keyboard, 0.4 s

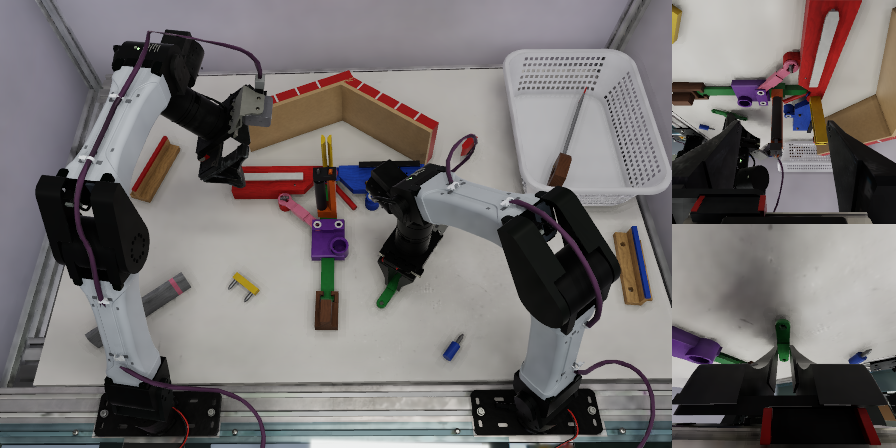R 80 911 403, 0 100 -1, 82 0 -57, 18. L -182 756 563, 64 77 0, 1 0 100, 87. Camera 929, -3 87 50, 100 3 0

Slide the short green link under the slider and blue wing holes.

R> a17 r15 w46 e4 x18
